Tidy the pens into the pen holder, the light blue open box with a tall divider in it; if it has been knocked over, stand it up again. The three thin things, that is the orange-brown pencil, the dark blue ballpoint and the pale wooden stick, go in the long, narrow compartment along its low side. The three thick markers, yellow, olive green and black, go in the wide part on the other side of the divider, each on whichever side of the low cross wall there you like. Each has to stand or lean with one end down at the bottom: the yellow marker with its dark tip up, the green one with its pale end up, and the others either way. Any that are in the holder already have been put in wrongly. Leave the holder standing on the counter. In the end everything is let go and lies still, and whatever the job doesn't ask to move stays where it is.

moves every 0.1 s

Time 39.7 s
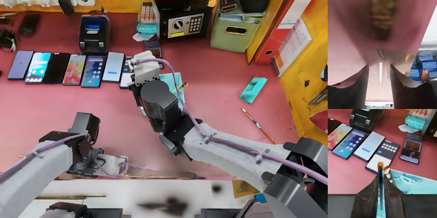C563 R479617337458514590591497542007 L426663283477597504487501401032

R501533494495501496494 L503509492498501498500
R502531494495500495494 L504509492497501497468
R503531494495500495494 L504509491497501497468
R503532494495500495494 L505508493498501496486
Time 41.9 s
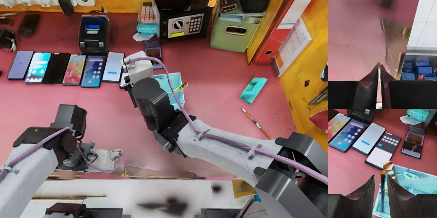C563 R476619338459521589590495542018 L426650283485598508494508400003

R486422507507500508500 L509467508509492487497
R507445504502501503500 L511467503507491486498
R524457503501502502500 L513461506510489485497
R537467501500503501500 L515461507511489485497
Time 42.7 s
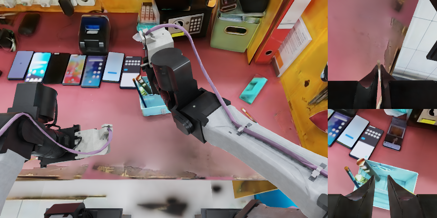C563 R493612339466537586592493539018 L433629283508598517515516402003

R529481501492496499500 L524460504508486482497
R529479501494496499500 L523462505507486483497
R529479502495496499500 L524462508507486483497
R532483501494495498500 L526463509506486483497
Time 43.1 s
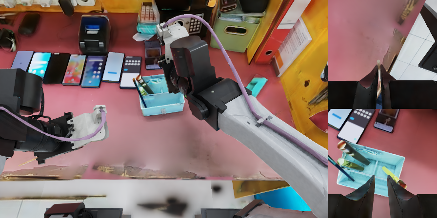C563 R504615339469553579591494540018 L439618286519595526530520407003

R534486501493495497500 L527463510506486483497
R534486501494495497505 L528464512505487483497
R533487501494494497505 L529465514505487483497
R534491502493494496500 L529465515505487483497
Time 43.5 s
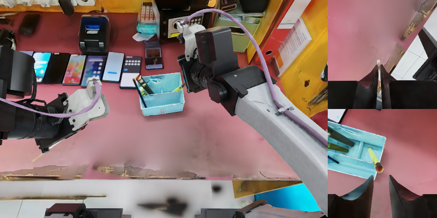C563 R518618337472566569591495541023 L446607291528590535543521412003

R522489503497494498500 L522475510503490487497
R521494504497494497500 L522475513504490487497
R526502502493494496500 L524473518504490486498
R535506503491494495500 L527467523506489485497
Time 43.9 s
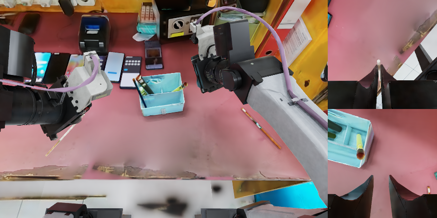C563 R528622336475575561590496543023 L452600297533584542553520418003

R524500505495495497500 L521474514504491488497
R523499504496494497500 L522476515503491487497
R526501503494493496500 L524474520504490487497
R535506503492494495500 L527470527505489485497
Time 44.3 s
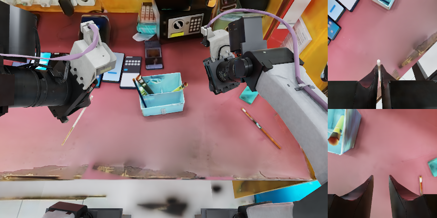C563 R538626335478583551590497544023 L458593304538578549562518423003

R524502505495495496500 L520478517503491488497
R523503505495494496500 L519479518503491488497
R526503504494494496500 L522478522504490487497
R535508504492495495500 L525474529505489486497
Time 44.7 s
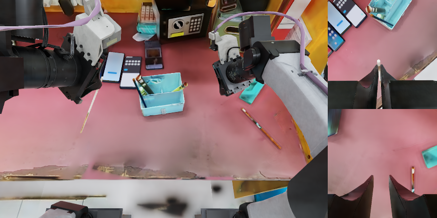C563 R547632334481590540589498546023 L465587313542571556569514429003

R525504505495495496500 L517482518502491489497
R524506505494494496505 L516483520503490489497
R527508503492494495505 L519481525505489488497
R533512503491494494500 L521480529505488487497
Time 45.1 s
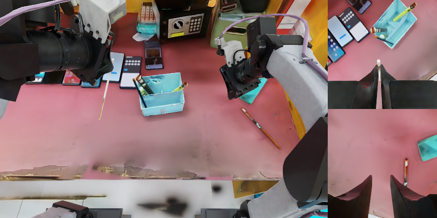C563 R555637334484595528587500549027 L471583321545563563576510436003

R535516502489495492500 L519485528504487486497
R533514502490494491500 L517487527504487486497
R530512503491495492500 L515489522503488487497
R524506503494496493500 L511497514500490490497
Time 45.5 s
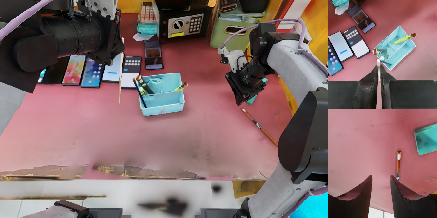C563 R564645332490599513586502552027 L476579331545552572583504445003

R521504504495496494500 L509502511499491491497
R518503504496497495500 L507505510499492492497
R517504504496497495500 L506507509499493493497
R515503503496498495500 L506508507499494494497
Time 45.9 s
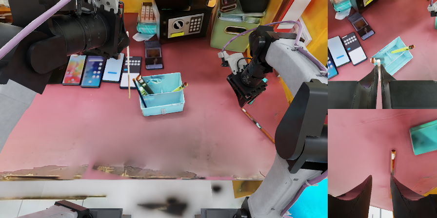C563 R567648332494600506585502553027 L478578335544547576587499450003

R514501503496498496500 L506507505499495495497
R513500503497498496500 L505506505499495495497
R513501504497498497500 L505505505499495495497
R513501503497498497500 L505505505499495496497
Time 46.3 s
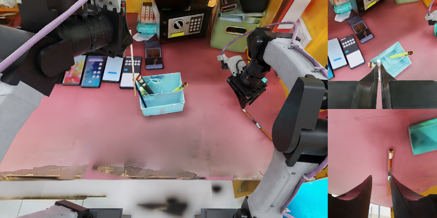C563 R569650332497600501584502554027 L480579337543544578588495454003

R512500503498499497500 L504505503499496497497
R510497503 L503505502499497498497
R508495504 L501505501499498498497
R507494504 L502504500
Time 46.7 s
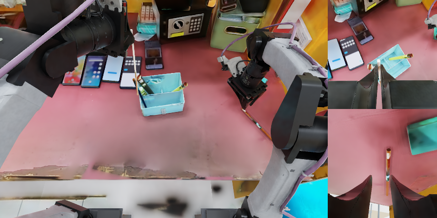C563 R570651332499600499584501554027 L480580338543543579589494455003

R507495503 L502504499
R506495503 L501503499
R506496503 L501501499
R503498502
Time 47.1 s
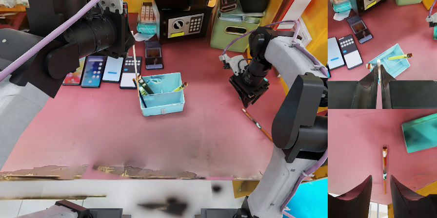C563 R571650333499600500584501554027 L480581338542544579589493456003

hold
hold
hold
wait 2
R500512496499500501500 L502514498499498498497
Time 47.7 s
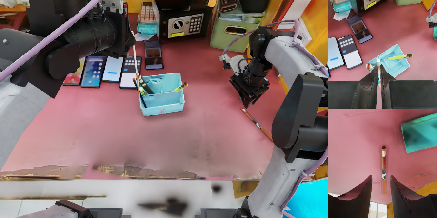C563 R572650333499600500584501555027 L481581338542543580590492456003

R500524491497500501500 L504529498497496497497
R500534485494500501500 L504539495495494496497
R500538486494500501500 L501526500499492493497
R500536494498499501500 L499510504504490490497
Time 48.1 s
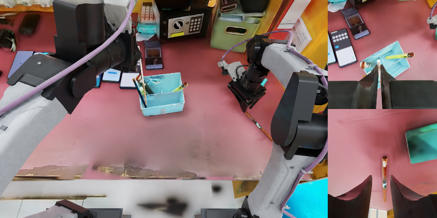C563 R572659332499600499583501555027 L483593339540543581591487461003

R500528497 L497504503505492492497
R499521495499500501500 L497507499502494495497
R498515494499500501500 L497517497500497497497
R498511494 L497522496
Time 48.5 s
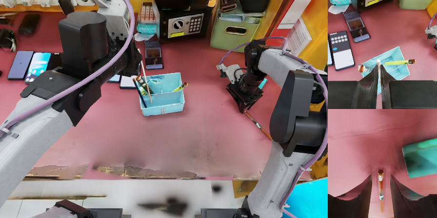C563 R573663334500600501583500555027 L483598340538538584592483466003

R499509493 L497529494499499500497
R499509493 L497532494
R499508493 L498530495
R498508493 L498528495
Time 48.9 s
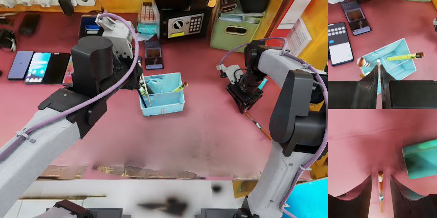C563 R573663334500600501583500555027 L482610338538539584593483466003

R498508493499500500472 L499519497
R498508493499500500472 L499512499502500499497
R498506493498500500488 L500503501
R498506492498500501494 L500499501502500499497
